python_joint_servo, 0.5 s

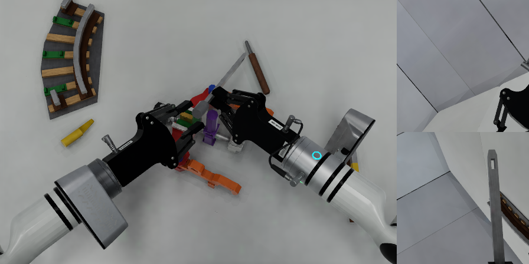R joints 36 99 -2 58 -103 -57 110, 405 -19 158, 66 74 -12, -42 24 -87, 12. L joints -41 -93 16 -74 90 68 59, 361 27 184, 64 -75 -12, -64 -45 -62, 30. Camera 110 14 790, 35 0 -93, 0 -100 0
right.servo_j([0.631, 1.727, -0.043, 1.009, -1.800, -0.995, 1.928])
right.gripper.move(0.012)
left.servo_j([-0.719, -1.621, 0.276, -1.296, 1.572, 1.182, 1.027])
left.gripper.move(0.030)

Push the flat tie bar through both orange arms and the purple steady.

right.gripper.move(0.000)
left.servo_j([-0.747, -1.654, 0.258, -1.261, 1.548, 1.154, 1.016])
left.gripper.move(0.029)
